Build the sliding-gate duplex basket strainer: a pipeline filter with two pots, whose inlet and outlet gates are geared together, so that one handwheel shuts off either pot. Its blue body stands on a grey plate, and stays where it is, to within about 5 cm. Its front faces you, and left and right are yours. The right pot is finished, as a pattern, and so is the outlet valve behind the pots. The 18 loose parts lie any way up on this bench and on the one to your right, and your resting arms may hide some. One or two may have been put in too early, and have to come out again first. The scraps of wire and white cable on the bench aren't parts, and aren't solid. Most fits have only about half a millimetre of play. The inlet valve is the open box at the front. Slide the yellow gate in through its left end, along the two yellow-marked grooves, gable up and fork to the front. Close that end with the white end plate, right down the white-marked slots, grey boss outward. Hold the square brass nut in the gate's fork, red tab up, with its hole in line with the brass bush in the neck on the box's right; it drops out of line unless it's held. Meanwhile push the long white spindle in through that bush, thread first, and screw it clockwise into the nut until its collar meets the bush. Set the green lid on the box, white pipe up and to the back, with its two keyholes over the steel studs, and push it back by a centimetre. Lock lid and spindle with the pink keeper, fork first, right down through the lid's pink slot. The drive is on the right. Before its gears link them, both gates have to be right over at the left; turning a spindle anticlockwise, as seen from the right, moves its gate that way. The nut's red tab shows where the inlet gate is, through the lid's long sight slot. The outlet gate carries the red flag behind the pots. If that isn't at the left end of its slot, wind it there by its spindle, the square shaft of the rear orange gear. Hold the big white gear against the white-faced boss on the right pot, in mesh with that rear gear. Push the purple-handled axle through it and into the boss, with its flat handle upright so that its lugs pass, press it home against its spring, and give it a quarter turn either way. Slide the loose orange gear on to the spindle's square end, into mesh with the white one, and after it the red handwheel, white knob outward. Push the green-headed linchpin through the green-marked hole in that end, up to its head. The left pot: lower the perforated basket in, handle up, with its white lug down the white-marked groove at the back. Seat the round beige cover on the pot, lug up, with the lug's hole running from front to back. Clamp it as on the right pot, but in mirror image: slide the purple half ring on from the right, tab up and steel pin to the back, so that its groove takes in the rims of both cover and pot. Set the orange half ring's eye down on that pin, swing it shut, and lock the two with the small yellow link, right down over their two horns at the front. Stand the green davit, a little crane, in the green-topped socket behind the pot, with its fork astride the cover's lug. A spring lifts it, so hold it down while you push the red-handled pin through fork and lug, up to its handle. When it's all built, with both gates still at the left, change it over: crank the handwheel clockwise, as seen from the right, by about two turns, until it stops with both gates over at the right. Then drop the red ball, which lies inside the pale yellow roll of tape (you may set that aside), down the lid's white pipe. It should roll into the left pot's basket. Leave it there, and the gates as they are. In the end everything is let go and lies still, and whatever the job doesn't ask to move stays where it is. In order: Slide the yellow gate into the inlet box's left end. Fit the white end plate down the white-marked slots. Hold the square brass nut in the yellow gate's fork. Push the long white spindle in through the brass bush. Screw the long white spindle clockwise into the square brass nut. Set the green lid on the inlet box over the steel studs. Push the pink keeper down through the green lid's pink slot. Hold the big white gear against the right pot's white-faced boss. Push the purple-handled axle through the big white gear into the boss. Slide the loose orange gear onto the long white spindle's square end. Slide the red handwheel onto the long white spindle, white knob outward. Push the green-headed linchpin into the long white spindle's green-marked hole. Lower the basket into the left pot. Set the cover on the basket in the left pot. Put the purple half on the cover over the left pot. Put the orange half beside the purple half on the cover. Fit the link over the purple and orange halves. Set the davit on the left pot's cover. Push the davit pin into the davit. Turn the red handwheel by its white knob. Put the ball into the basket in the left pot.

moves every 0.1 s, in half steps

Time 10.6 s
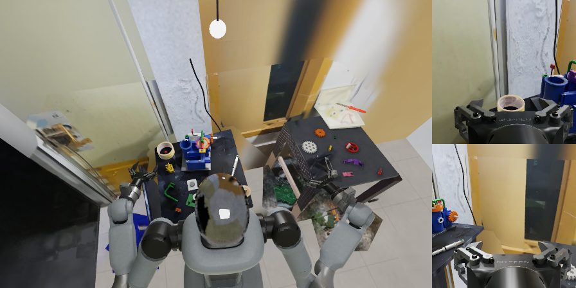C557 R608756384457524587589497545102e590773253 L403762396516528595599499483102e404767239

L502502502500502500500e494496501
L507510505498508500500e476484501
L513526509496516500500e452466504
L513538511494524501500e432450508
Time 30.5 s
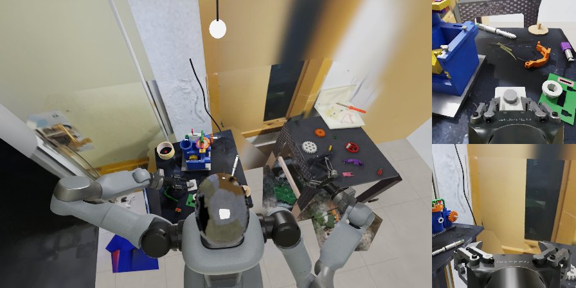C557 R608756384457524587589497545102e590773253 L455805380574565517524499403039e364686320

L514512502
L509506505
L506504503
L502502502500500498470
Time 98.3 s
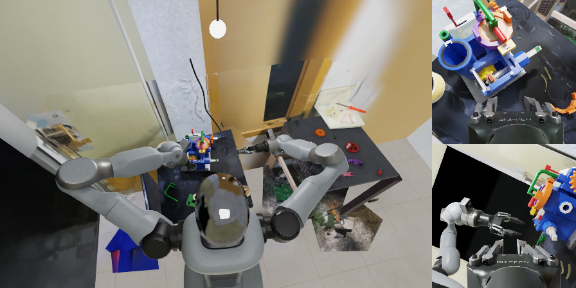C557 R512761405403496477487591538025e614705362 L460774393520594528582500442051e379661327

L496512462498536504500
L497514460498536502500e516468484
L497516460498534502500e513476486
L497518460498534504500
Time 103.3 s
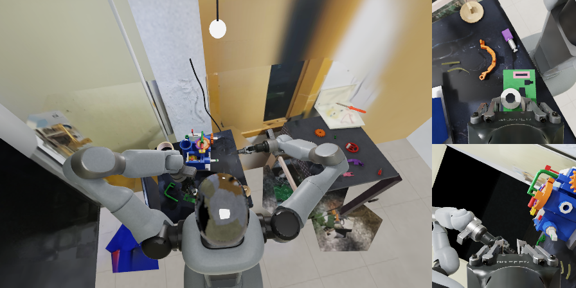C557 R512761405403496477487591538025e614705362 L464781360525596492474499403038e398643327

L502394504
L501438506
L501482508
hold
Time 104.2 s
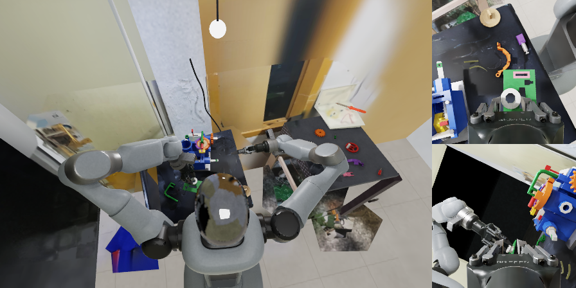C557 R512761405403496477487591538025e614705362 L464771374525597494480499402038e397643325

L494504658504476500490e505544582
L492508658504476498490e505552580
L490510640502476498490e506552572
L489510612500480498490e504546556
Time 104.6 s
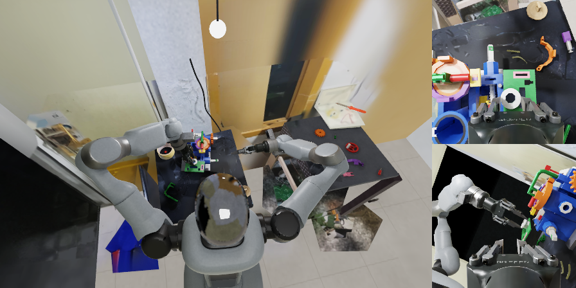C557 R512761405403496477487591538025e614705362 L462774402526597499496500400038e398652340

L492506571500486498490e504530534
L496502533502494500490e502512514
L501498508
hold
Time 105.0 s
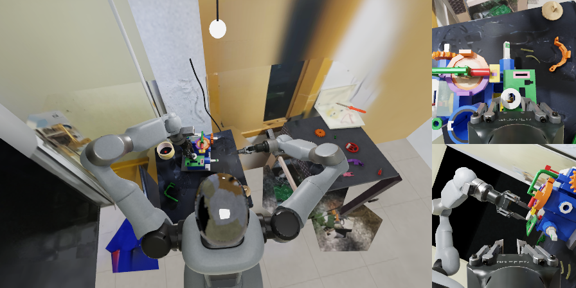C557 R512761405403496477487591538025e614705362 L461774408526596500500500400038e399655344

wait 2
L501502506
L499502512
L499502512
L499502512
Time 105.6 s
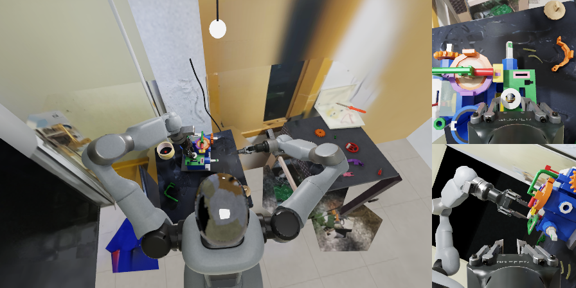C557 R512761405403496477487591538025e614705362 L462774410526597500500500400038e399656345

L499502512
L499500510
L499500512
L500502514
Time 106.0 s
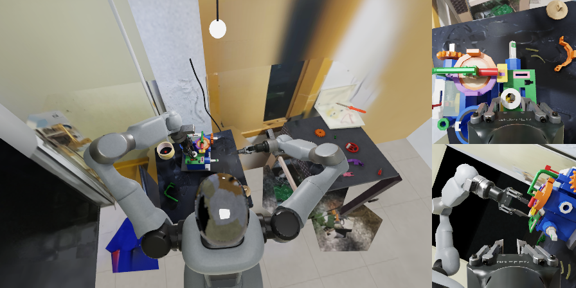C557 R512761405403496477487591538025e614705362 L461775412526596500500500400038e400656346

L499502510
L500502504
L500504502
L500506500
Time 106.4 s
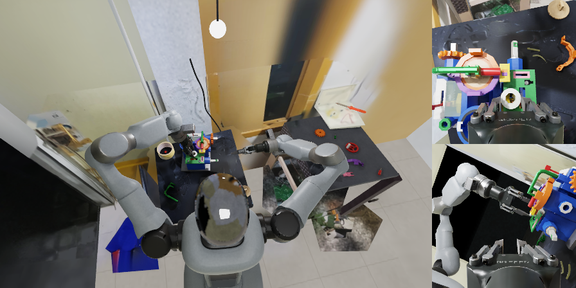C557 R512761405403496477487591538025e614705362 L461775413526596500500500400038e401657347

L500508502
L500508500
L500508500
L498506500
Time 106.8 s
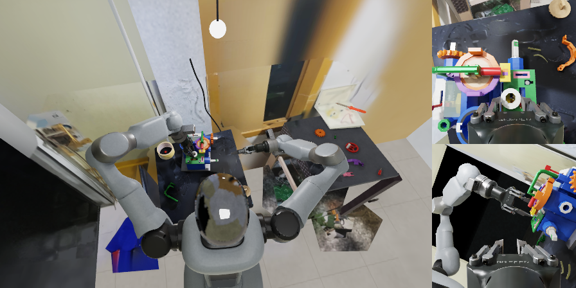C557 R512761405403496477487591538025e614705362 L462777413526596500500500400038e401658348

L498508500
L498506504
L499502506
L499500510
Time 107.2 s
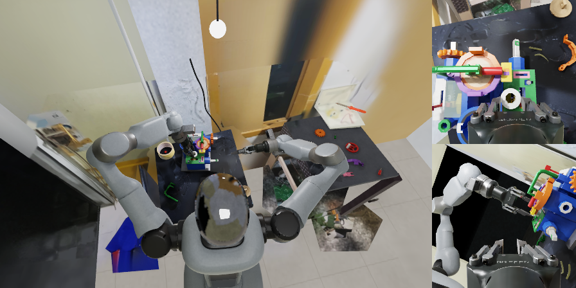C557 R512761405403496477487591538025e614705362 L462777414526596500500500400038e401658348

L499500510
L499500510
L499500510
L499500506
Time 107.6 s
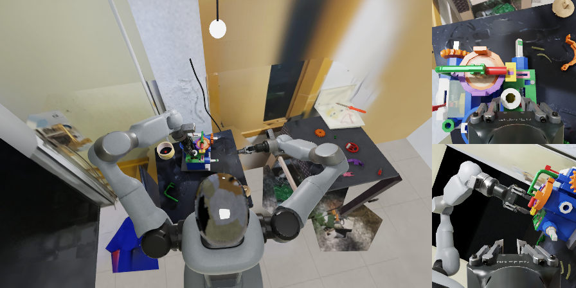C557 R512761405403496477487591538025e614705362 L461778416526596500500500400038e402659349

hold
hold
hold
L500500502500500500514
L500500502500500500511
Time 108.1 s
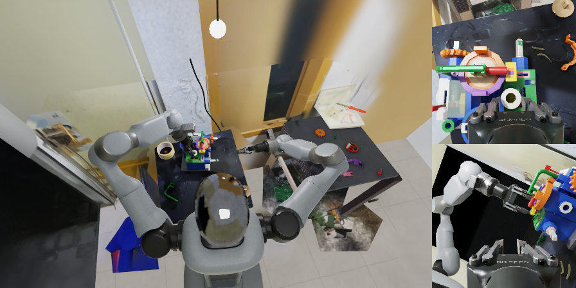C557 R512761405403496477487591538025e614705362 L461778416526596500500500400043e402659349

L500500500500500500508
hold
hold
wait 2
R514500498505498493514
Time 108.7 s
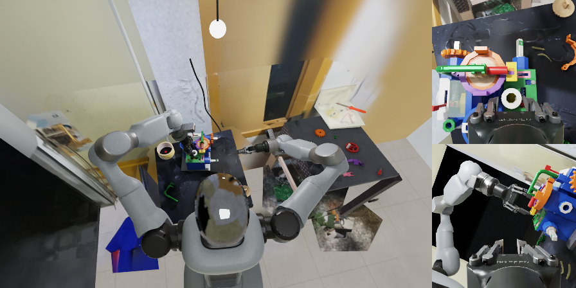C557 R513762405403497477488591539027e614704362 L461778416526596500500500400047e402659350

R526500499513496486514
R544498501520496480509
R556500498523496473500
R566498500523496471500
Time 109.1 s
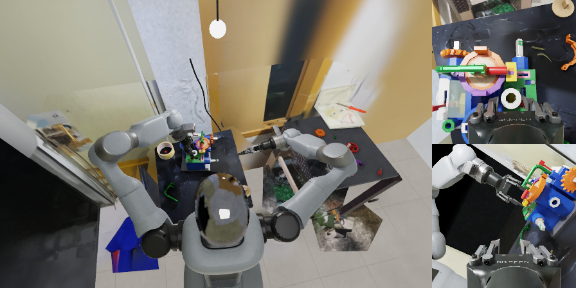C557 R523763404405517474501586551039e618697356 L461778416526596500500500400047e402659350

R570498498523494473500
R570500498523494475500
R570502498521496475500
R548500500514498484500
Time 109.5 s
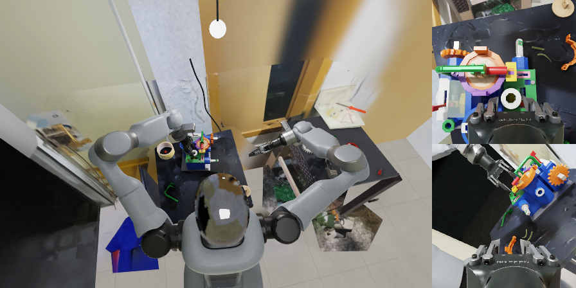C557 R536764404411536474513577563039e622690349 L461778416526596500500500400047e402659350

R548500498512496484500 L496488500
R564506495516494480500 L494478501
R558500499514496484500 L492476503
R556502498512494484500 L490468503
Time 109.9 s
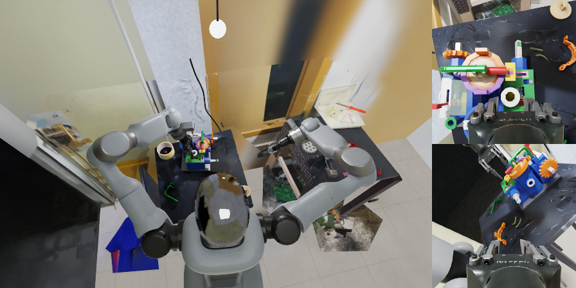C557 R547765403417549475519568571039e625687344 L461775416527596500500500400047e401658348

R566506496514494480500 L486458502
R566504500516496482500 L487454506
R566504498514494484500e505474475 L500462500504510502474
R568506494514492482500e502472480 L513468494508520501474
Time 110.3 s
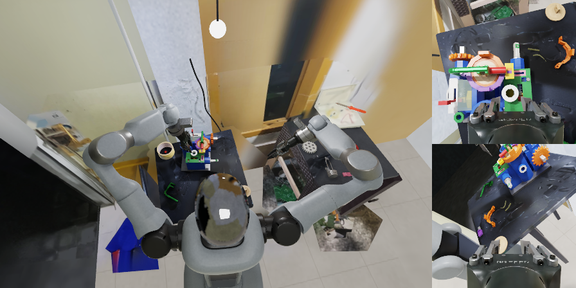C557 R563768402427564477524556579039e627683338 L460766415526597501495502400033e401654344

R572508498514494480500 L523468489508524501482
R570506498512494483500 L527468487508524501495
R570508496512494483500 L531466488508524501500
R570508498512494483500 L531466486508524501500
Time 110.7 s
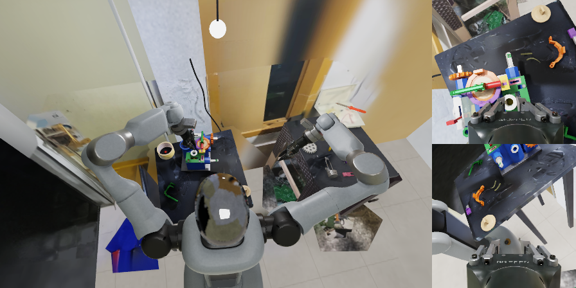C557 R578770401438576480527544585039e628680333 L465759413526597502478508403022e402650342

R570508496512494484500 L531466486510524501500
R570508496510492485500e498480484 L532466484510524501500
R572508498510492485500e494476487 L534466484508524501500
R544504501507496487500 L521480490504514502500
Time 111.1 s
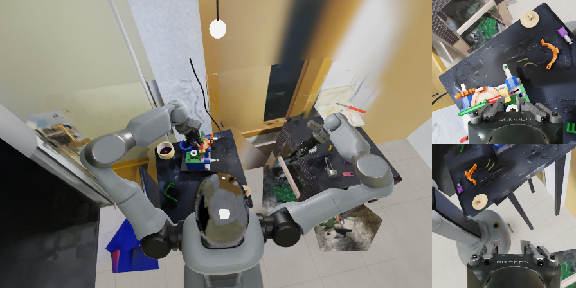C557 R592772401448583483527535590039e629677329 L472753410526596504463514408022e404647339

R542504499507498489500 L521480490504514502500
R560510495508494485500 L529474487508520501500
R572512496508492485500e495480491 L538464484510524501500
R540506501505496491500e488474503 L523480489506514501500
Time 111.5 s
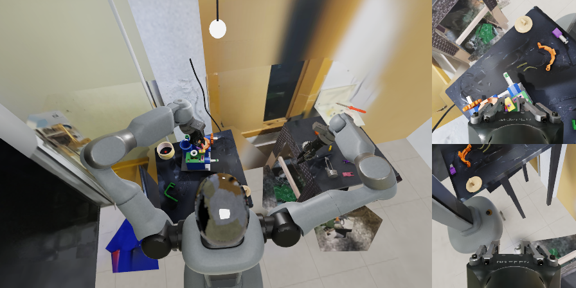C557 R602774400455588485525528593039e629676327 L477748408526596505452518414022e405645337

R544506501505496489500 L523482489504514502500
R562510497506492485500 L531474486506520501500
R572512498508494485500 L540466483510524501500
R572512498508494485500e493482495 L538468484510524501500
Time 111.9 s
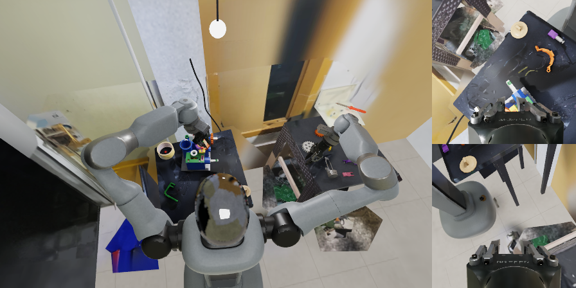C557 R615777399466593488523521595039e628673326 L484743405527596506439522424022e407643336

R572512496508492485500e490478499 L538472484508524501500
R574512496506492483500 L538472484508524501500
R544506499503496490500 L521482490506514501500
R542506499503496490500 L521484490506514501500
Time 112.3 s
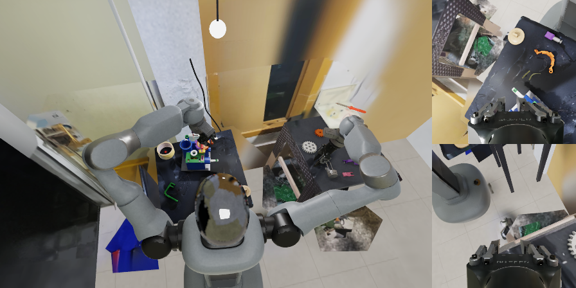C557 R627779398475596490520515597039e627671326 L490738402527596507429525434022e409641335

R560510497507492487500 L529480487508520501500
R572514496506490485500e490486503 L538474484510524501500
R572516496504490485500e489486511 L537476486508524501500
R576514495502492482500 L535480486508524501500
